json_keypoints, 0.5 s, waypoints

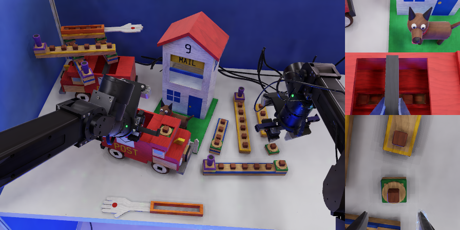R 511 -326 64, 13 2 -99, 18 -98 0, 45. L 502 62 129, 62 -24 -75, -37 -93 0, 12. Camera 8 -6 701, 68 -4 -73, -2 -100 3
{"right": {"points": [494.9, -328.9, 183.0, 505.1, -294.4, 64.1, 516.8, -358.1, 64.2]}, "left": {"points": [428.0, 91.3, 219.3, 496.0, 47.1, 129.5, 507.8, 76.8, 129.4]}}

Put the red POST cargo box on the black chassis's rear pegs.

{"right": {"points": [494.9, -329.0, 183.2, 505.2, -294.4, 64.3, 516.9, -358.3, 64.4]}, "left": {"points": [428.3, 92.1, 220.6, 493.0, 42.1, 129.9, 509.8, 83.7, 130.0]}}
